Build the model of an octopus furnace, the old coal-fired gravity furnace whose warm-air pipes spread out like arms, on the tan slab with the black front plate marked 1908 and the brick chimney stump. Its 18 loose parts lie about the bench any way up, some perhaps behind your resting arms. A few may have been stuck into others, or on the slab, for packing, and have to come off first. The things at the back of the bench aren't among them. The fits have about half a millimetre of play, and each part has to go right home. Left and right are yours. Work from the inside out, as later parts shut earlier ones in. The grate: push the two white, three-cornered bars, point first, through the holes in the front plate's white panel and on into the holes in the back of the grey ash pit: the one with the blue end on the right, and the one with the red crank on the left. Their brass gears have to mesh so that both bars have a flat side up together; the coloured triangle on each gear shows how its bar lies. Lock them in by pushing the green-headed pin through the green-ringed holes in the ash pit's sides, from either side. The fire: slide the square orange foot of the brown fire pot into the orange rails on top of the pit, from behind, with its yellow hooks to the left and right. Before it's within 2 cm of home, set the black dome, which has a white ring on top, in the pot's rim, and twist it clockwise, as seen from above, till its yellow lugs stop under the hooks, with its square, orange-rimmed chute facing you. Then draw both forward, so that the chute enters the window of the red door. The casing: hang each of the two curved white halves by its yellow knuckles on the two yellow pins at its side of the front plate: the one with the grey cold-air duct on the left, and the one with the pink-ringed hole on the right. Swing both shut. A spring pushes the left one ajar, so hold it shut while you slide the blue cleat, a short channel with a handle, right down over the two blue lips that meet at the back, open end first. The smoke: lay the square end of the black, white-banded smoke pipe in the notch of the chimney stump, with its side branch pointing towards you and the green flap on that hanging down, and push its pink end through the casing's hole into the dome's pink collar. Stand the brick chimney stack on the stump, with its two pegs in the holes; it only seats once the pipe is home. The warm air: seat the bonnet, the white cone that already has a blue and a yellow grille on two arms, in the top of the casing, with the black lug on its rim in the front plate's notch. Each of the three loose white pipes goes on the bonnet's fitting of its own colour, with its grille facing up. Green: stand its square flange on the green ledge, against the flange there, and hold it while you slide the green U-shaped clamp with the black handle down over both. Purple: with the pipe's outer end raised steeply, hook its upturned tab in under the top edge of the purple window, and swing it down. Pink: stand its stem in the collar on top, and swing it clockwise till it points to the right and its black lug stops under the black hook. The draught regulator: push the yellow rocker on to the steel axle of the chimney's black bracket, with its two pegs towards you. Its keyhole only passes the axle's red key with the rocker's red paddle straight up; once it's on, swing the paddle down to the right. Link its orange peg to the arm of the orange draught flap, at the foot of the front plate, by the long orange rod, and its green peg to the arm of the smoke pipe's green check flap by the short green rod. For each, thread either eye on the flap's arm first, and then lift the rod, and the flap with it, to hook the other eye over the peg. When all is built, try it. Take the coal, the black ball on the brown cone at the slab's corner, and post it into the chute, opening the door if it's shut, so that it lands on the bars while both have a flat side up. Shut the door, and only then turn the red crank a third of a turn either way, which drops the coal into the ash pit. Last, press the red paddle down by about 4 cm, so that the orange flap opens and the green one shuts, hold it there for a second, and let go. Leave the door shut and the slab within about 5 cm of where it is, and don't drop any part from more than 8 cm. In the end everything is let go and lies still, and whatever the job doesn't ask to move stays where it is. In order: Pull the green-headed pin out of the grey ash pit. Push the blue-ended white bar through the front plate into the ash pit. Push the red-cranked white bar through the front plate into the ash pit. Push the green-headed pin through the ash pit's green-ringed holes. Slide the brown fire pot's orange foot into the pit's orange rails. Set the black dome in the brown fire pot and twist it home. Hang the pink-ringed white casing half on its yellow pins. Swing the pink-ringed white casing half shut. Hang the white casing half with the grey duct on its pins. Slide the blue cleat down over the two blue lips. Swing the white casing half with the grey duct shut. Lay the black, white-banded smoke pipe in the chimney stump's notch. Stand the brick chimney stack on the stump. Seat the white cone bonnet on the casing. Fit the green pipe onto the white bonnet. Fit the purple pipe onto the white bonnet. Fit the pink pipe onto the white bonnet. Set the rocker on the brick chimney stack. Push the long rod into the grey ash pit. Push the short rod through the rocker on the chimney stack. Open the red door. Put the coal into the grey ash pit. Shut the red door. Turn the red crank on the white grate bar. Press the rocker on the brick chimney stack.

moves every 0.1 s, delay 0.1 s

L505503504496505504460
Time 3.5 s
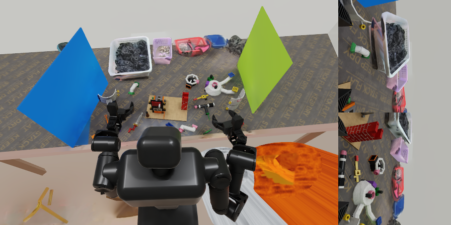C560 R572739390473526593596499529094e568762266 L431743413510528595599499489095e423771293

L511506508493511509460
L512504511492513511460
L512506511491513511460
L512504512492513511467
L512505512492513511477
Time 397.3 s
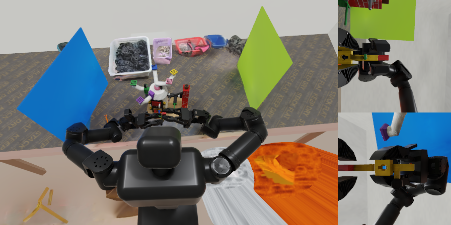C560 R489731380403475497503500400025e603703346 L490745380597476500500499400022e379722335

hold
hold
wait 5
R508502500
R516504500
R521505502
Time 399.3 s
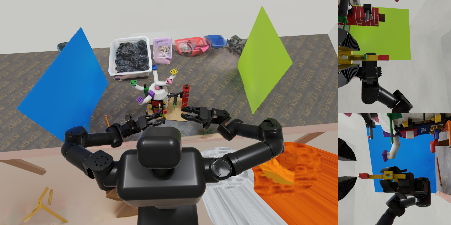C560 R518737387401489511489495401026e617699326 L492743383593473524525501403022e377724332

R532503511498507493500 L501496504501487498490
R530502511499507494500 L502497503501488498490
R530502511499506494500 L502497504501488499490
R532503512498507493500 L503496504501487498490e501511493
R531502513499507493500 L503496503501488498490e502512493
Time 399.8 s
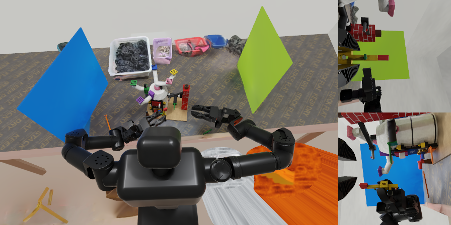C560 R533740392403501523477492403026e622698312 L493742386584471545548503412022e378727330

R531500513499507493500 L503497502501488498490
R533502514499508493500 L503495503501487498490
R531501513499507494500 L504496502501488498490
R517500507500503497500 L504495503501486498490
R505497503 L505495505501482498490
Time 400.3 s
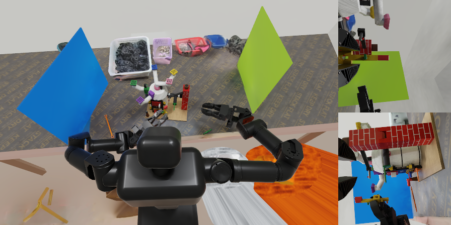C560 R549742398407513534464492407026e624701301 L493741389568467566570503429022e381734329

L506493504502481498490
L505494504502482498490
L505494505502482497490
L505494505502482497490e525526501
L505494504502481498490e527527498
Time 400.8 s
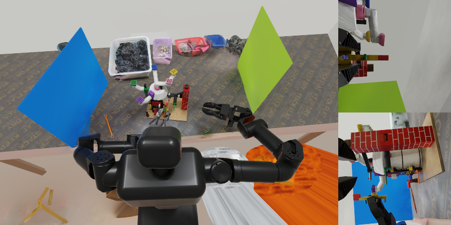C560 R549742398407513534464492407026e624701300 L495738392543463582589503455022e390742331

L503495505501480497490
L505494506502481497490
L505495509502482498490
L503498511501489499490e524523486
L502499510500496500490e512519479
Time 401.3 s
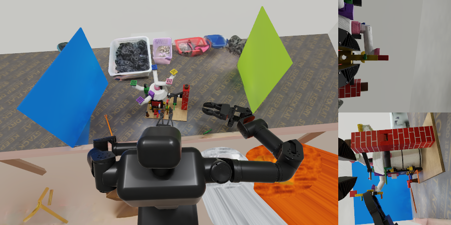C560 R549742398407513534465492407026e624701300 L498735396513459590599500486022e405753332

L496505510
L499501507
L500500507
L501499507e507509489
L501499507501499499490e508511487
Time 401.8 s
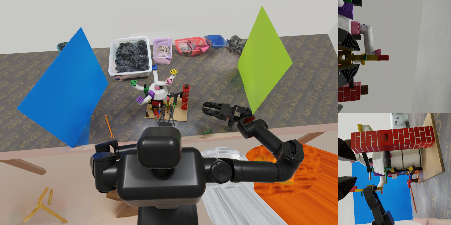C560 R549742398407513534465492407026e624701300 L498735400511459591599501488022e408757327

L498503505
L499501503
hold
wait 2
L501500502499501501490
L502500504
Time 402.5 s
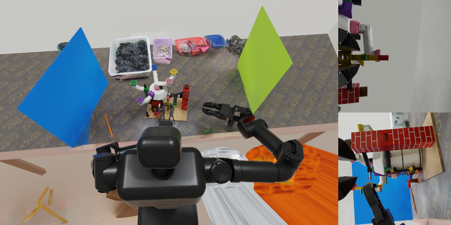C560 R549742398407513534465492407026e624701300 L498736401510459591599500489022e409759324

L500498503
L499499502
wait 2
L500500502
L500500503
L500500504
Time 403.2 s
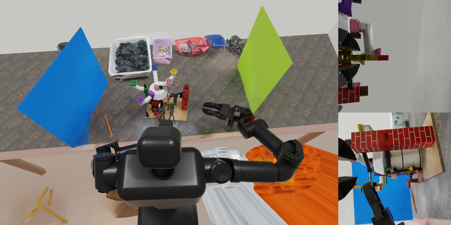C560 R549742398407513534465492407026e624701300 L498735403511460591599500489022e409759324

L500500504
L500499503e503504494
L500499503e503505493
L500501503
L500501503
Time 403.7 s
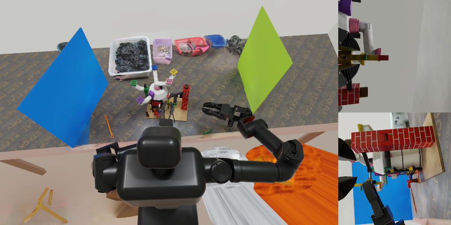C560 R549742398407513534465492407026e624701300 L498735405511460591599501488022e410760324

L500501503
L500500503
L501500504
L501500504
L500500504
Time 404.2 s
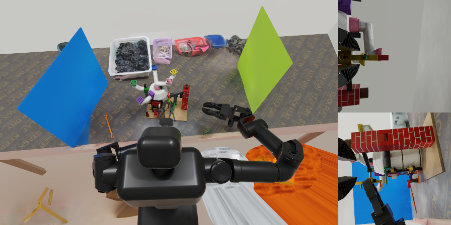C560 R549742398407513534465492407026e624701300 L498735406511460591599501489022e411760324

L500500503e503503497
L501500505e503503497
L500500505
L500500506
L501500506
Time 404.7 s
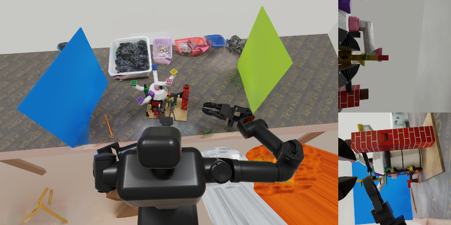C560 R549742398407513534465492407026e624701300 L499735408511460591599501488022e412761324

L501500507
L501500507
L501500507
L501500506
L500500504
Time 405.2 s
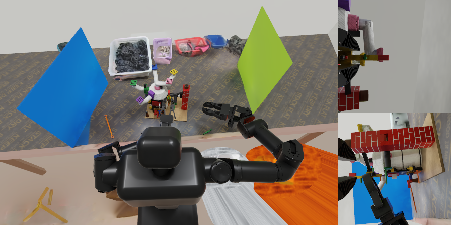C560 R549742398407513534465492407026e624701300 L499735411511460591599500489022e413760325

L500500500
hold
L499500499
hold
hold
L501500500501500506490
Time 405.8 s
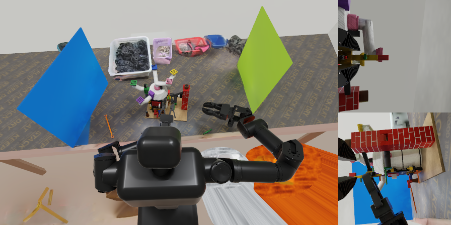C560 R549742398407513534465492407026e624701300 L499735411511460591599500489022e412760325

L502500500502500513490
L502500500502500516490
L500500500500500500490
L500500500500500500490
L501501500500499503490
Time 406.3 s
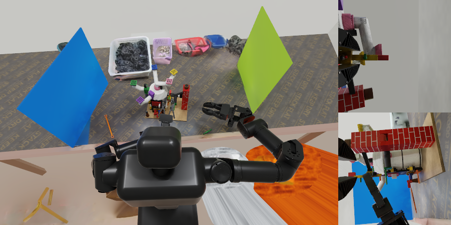C560 R549742398407513534465492407026e624701300 L499735411515459590599513489022e410758326

hold
hold
hold
L500500501
L500500502
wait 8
L500501501501501507490
L501501501501501514490
L502501501501500516490
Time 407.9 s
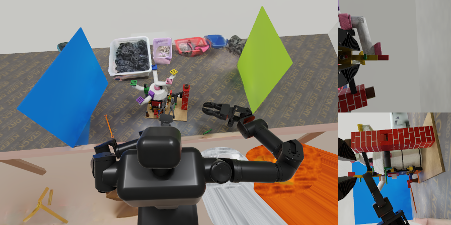C560 R549742398407513534465492407026e624701300 L500735411520460589596524489022e407757327

L502501501501500516490
L502501501502500516490
L502501501502500516490
L502502501501500516490
L500500500500500500490
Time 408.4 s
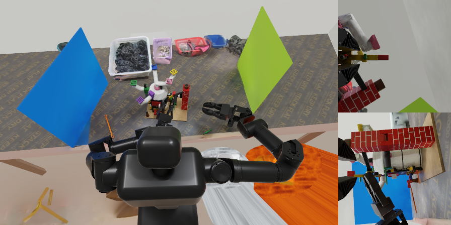C560 R549742398407513534465492407026e624701300 L501735411530463588587548491022e402753329

L500500500500500500490
L500501501500499503490
hold
hold
hold
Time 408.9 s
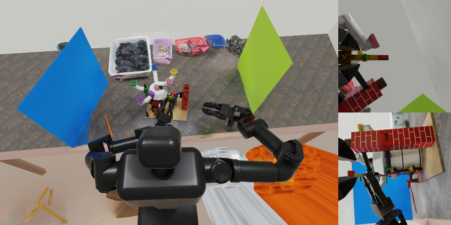C560 R549742398407513534465492407026e624701300 L501735411530464588586550491022e401751330

hold
L500500502
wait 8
L500500501501500507490
L501501501501500513490
L501501501501501515490
L502501501501501515490
L502501501501500516490
L502502501501500516490
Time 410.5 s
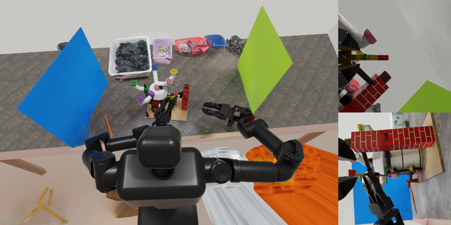C560 R549742398407513534465492407026e624701300 L502736411538469587572568492022e397747333

L502502501502501515490
L502502501501501515490
L500500500500500500490
L500500500500500500490
L500502501
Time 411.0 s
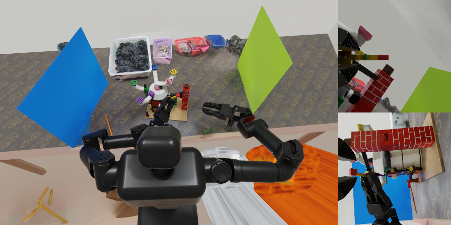C560 R549742398407513534465492407026e624701300 L502736411543474586560580494022e395743336

hold
L500500500500500500514
L500500500500500500514
L500500500500500500512
L500500500500500500506
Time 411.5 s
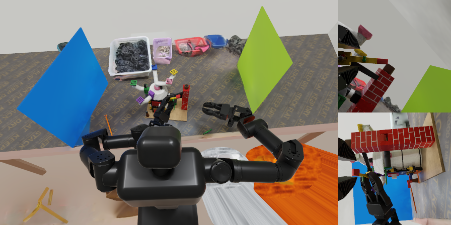C560 R549742398407513534465492407026e624701300 L502736411544475586558581494033e395743336

hold
hold
hold
hold
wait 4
L497502494
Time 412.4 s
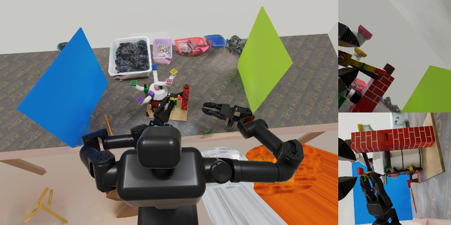C560 R549742398407513534465492407026e624701300 L502736411544475586558581494035e394743335

L495503489
L494505486
L495505487
L496504490
L498503494
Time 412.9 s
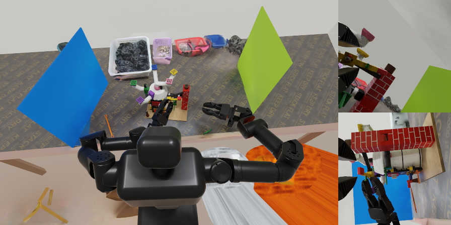C560 R549742398407513534465492407026e624701300 L500737407544475586558581494035e392743333

L498502494
L497503493
L497504492
L497503492
L497502494
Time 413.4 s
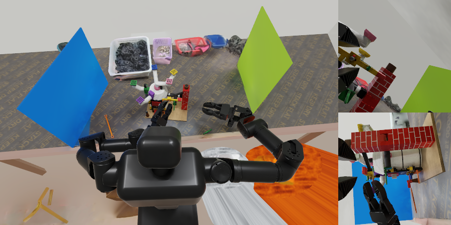C560 R549742398407513534465492407026e624701300 L498738404544475586558581494035e391743332

L499502497
L500502498
L500501498
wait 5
L487500493496504506491
L474499487493507513491
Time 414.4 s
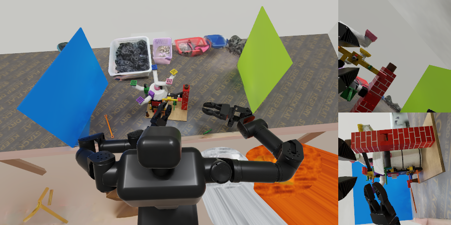C560 R549742398407513534465492407026e624701300 L497739402545477586557582492034e388741330

L479495491497504509493
L481494490496505508500
L475499486493507512500
L479495492497504509500
L481495490496505509500
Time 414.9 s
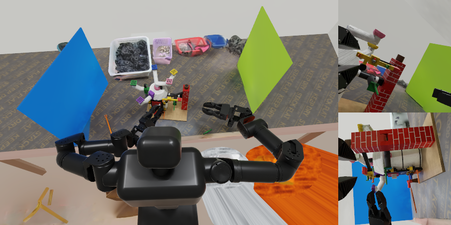C560 R549742398407513534465492407026e624701300 L485739397557495582538590479027e371724321

L474498486493507513500
L478495493496503509500
L480494492496504508500
L474497486493507512500
L477495494497504509500
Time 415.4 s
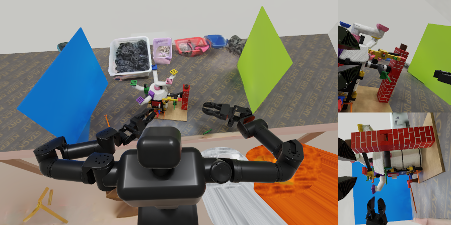C560 R549742398407513534465492407026e624701300 L474740391564516575518592465027e362709307

L479494494497504509500
L473498488494507513500
L476494495497503509500
L476495495497503509500
L472498488493507513500
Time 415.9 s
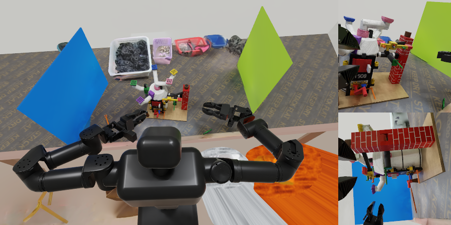C560 R549742398407513534465492407026e624701300 L463739385567533566498590457027e359696290

L476496496497503509500
L476495498498503509500
L471500490493507513500
L462502497493507515500
L462506501494507515500e501492502
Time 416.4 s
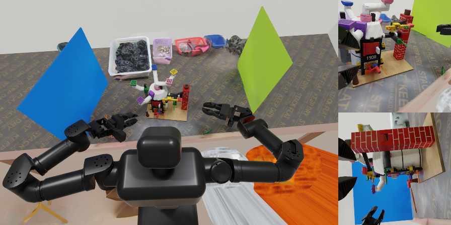C560 R549742398407513534465492407026e624701300 L450740379565555553473581449027e360690280

L464513507494506514500e498497512
L467518510493506513500
L477514509495505509500
L477514511496504509500
L474519511494506511500
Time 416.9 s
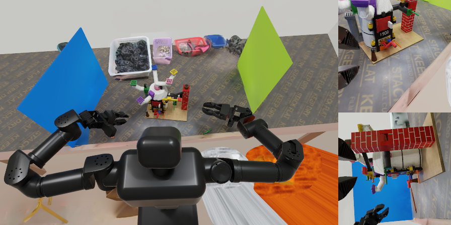C560 R549742398407513534465492407026e624701300 L435747382555574539450567445027e359691286

L477516511495505509500
L477515512495504509500
L474518511494505511500
L478516511496505508500
L477516511495505508500
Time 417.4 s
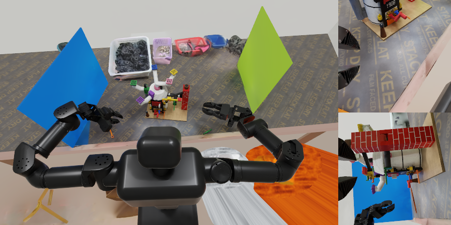C560 R549742398407513534465492407026e624701300 L422757386543586526433550445027e359697297

L473519511494505511500
L478515512496504509500
L478514512495505509500
L474518512494506511500
L478515512496504509500
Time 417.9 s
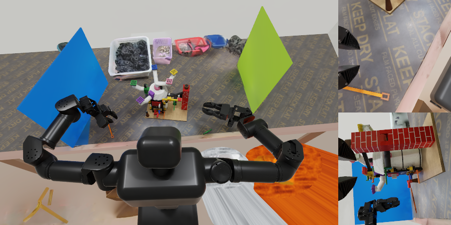C560 R549742398407513534465492407026e624701300 L410766390528595513420531449027e362703309

L478516510495504509500
L476517510494505510500
L479516510495504508500
L488508507498502504500
L490506506498502504500
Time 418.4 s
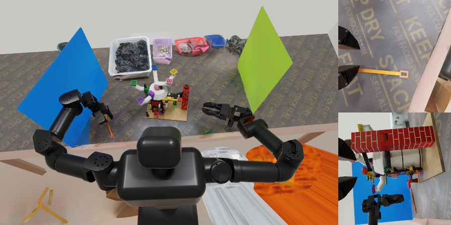C560 R549742398407513534465492407026e624701300 L399774395513599503412513454027e366708321

L489507506498503505500
L490507506498502505500
L491506504498501504500
L494504504498501503500
L494504504498501502500
